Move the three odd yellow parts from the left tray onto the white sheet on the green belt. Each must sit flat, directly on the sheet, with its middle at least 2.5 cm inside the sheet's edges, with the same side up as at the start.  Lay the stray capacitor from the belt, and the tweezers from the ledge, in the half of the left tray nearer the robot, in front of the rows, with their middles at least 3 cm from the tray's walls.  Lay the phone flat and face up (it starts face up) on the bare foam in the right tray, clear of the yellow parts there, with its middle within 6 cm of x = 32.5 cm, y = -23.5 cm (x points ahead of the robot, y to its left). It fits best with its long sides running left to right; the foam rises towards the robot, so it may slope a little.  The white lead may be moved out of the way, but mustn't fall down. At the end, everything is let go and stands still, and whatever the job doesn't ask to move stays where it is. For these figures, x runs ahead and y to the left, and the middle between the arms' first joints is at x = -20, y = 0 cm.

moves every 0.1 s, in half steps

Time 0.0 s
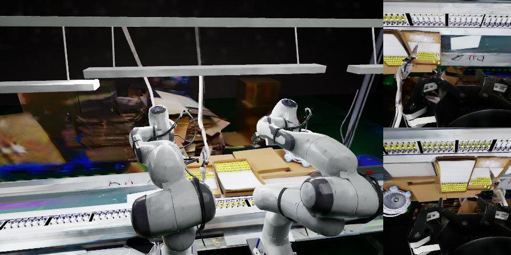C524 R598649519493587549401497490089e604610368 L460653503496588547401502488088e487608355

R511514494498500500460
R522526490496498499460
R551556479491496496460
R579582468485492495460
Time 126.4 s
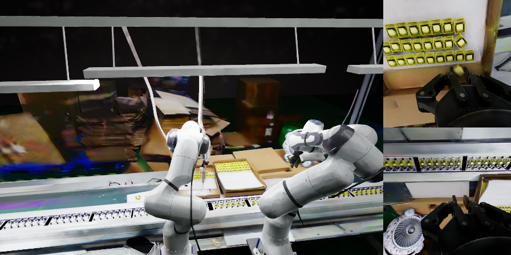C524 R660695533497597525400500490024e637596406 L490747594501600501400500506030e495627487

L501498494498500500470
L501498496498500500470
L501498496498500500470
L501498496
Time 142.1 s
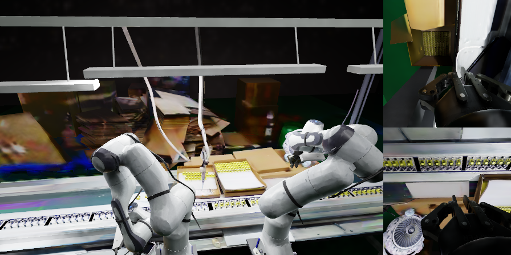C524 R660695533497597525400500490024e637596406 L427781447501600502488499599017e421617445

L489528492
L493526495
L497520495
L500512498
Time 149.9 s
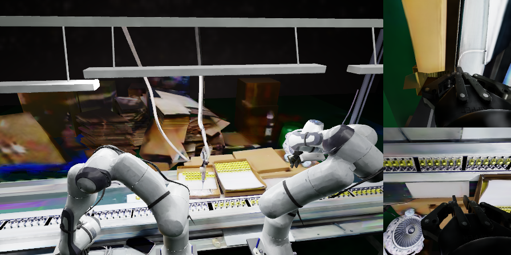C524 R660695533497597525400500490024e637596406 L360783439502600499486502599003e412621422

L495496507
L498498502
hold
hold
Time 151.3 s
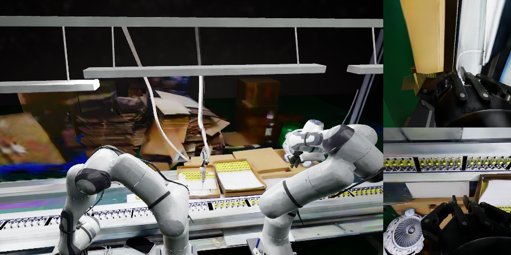C524 R660695533497597525400500490024e637596406 L358781441500600501485500599015e413620420

L553416508502482488485
L600414511504466476485
L644430515509448465486
L667446519510440459500
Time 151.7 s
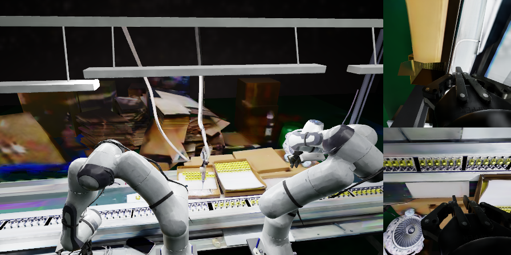C524 R660695533497597525400500490024e637596406 L365774444507600503473499596000e417613417

L679460522510434455500
L681466522510432455500e545454454
L679468524512432456500e540460451
L674468525512432456500
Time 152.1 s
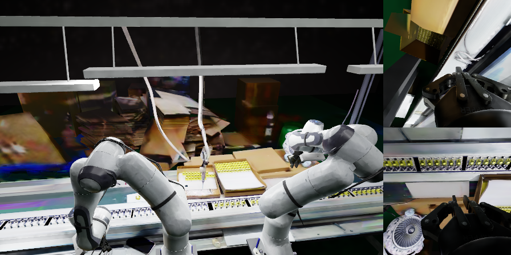C524 R660695533497597525400500490024e637596406 L392771449528594518440502580000e422608410

L672472526510432455500
L669474530509434455500
L664480539509434455500
L659488544510436457500
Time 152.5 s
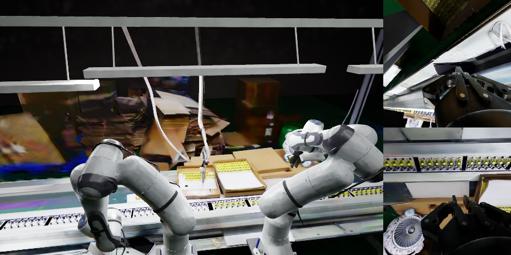C524 R660695533497597525400500490024e637596406 L412769454538586533421512560000e423607403

L640498545509442461500
L620508543508446467500
L600514541506462479500
L586516541503476486500
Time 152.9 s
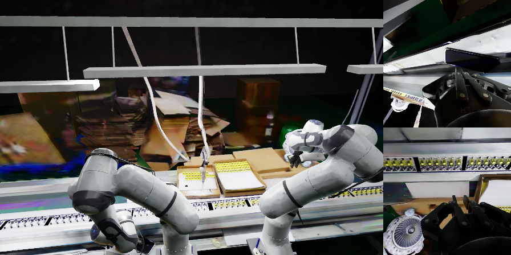C524 R660695533497597525400500490024e637596406 L431770460542577548411525539000e421613392

L571514536501486492500
L560510530499492496500
L541504518498494498500
L531498506496496497500
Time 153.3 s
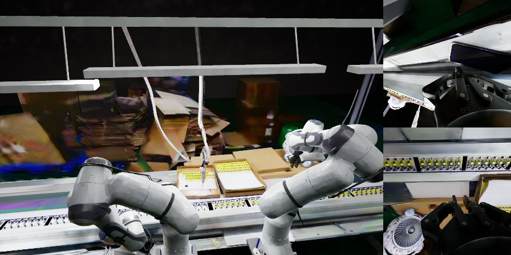C524 R660695533497597525400500490024e637596406 L437772465542576550410525537000e418620389

L523494498496496497500
L519494495496496497500
L520494494496496497500
L520494494
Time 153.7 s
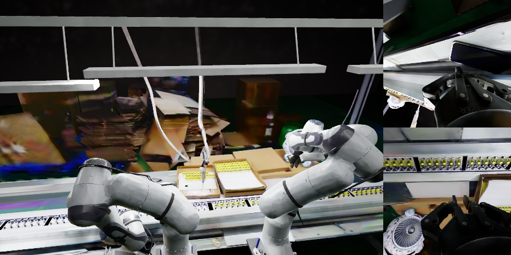C524 R660695533497597525400500490024e637596406 L438772465542575550410526535000e417621389

L518494493
L513494494
L505496493
L501496494
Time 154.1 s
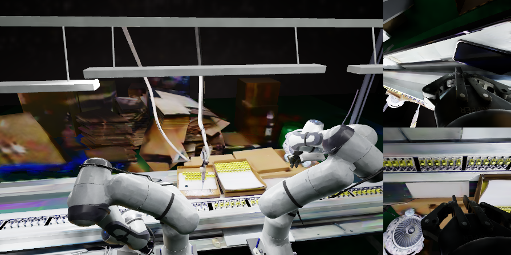C524 R660695533497597525400500490024e637596406 L440772465542575550410527534000e417620389

L497496493
L497496495
L497496495
L499498496
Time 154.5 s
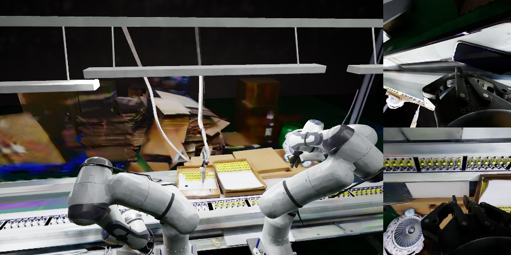C524 R660695533497597525400500490024e637596406 L440772465542576550410527534000e418620389

hold
hold
hold
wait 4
L508508512504502499500
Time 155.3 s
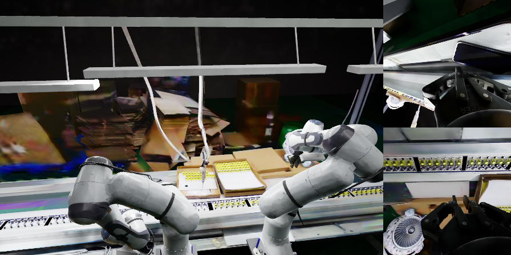C524 R660695533497597525400500490024e637596406 L440772464542576550410527535000e418619390

L512516521507502497500
L517524530511502496500
L522532537513502494500
L519538538511502496500
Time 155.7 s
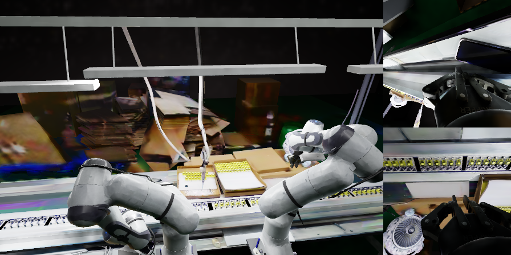C524 R660695533497597525400500490024e637596406 L443772466544574551411527538000e417622389

L513544537507500497500
L506546532
L503546527
L500542522
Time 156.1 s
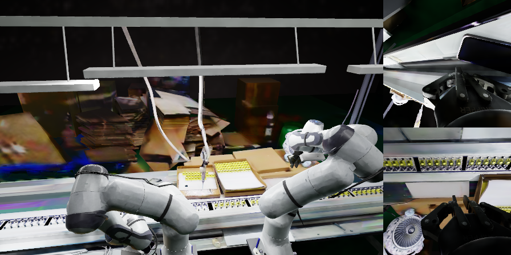C524 R660695533497597525400500490024e637596406 L445774469545572553412527538000e414627388

L499540518
L497538516
L499536514
L499536514
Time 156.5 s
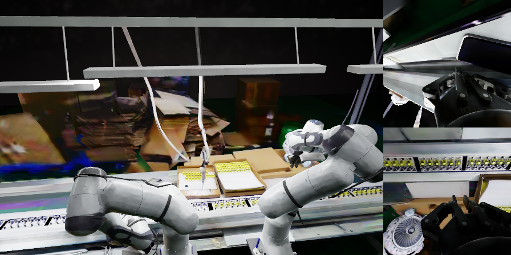C524 R660695533497597525400500490024e637596406 L446776470545572553412528538000e413629388

L499536516
L499538516
L499538516
L499536514
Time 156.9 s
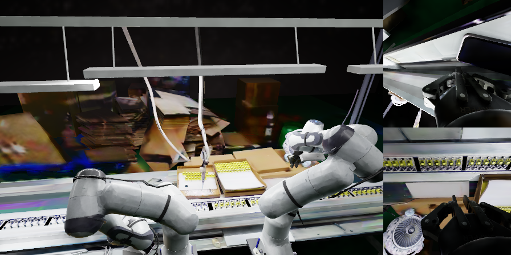C524 R660695533497597525400500490024e637596406 L446777471545572553412527538000e412631388

L500532512
L498530510
L496528509
L497528507
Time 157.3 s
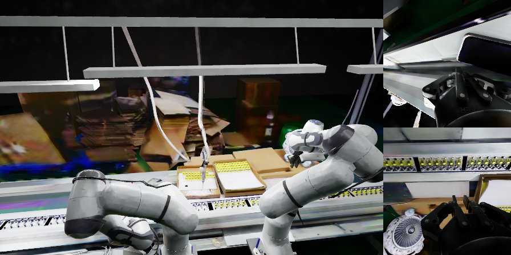C524 R660695533497597525400500490024e637596406 L446778472545572553412527538000e411633389

L497528507
L500526510
L502518511
L500510508
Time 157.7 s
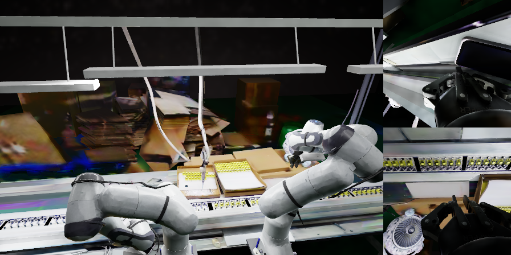C524 R660695533497597525400500490024e637596406 L446781473545572553411527538000e409636389

L499502504
hold
L499494496
L499494496
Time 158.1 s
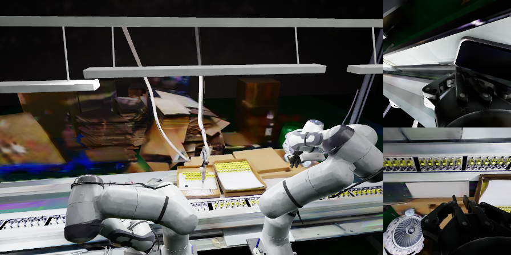C524 R660695533497597525400500490024e637596406 L446782473545572553412527538000e409638389

L499494496
L499494496
L499494496
L499494496
L499494496
L499494496
L501494496
L503494496
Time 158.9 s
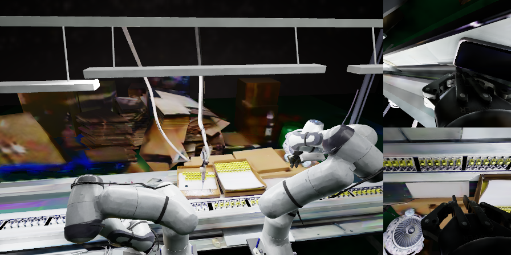C524 R660695533497597525400500490024e637596406 L446782473544572553411527538000e409638389

L504494499
L503494494
L502494490
L499496486502500500500
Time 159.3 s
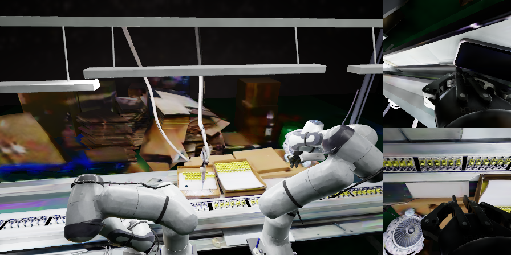C524 R660695533497597525400500490024e637596406 L445782472544573553411527538000e409637389

L497496483
L496498479502498502500
L495500473501498504500
L492500468501496506500
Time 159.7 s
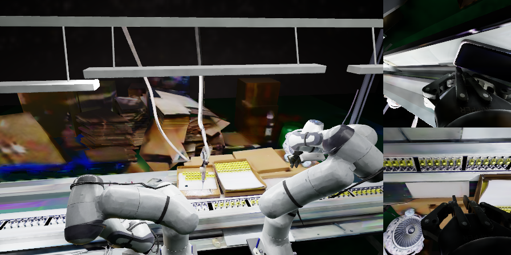C524 R660695533497597525400500490024e637596406 L444781470543573553410526536000e411636386

L491502464500496508500
L487504461500496512500
L485506459500496512500
L483508460499496514500
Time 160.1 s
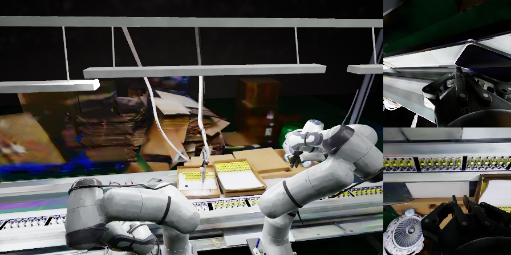C524 R660695533497597525400500490024e637596406 L443780466538574555408523533000e414635380

L481510460497496514500
L486510469498498512500
L489510473498500510500
L490510476498500510500
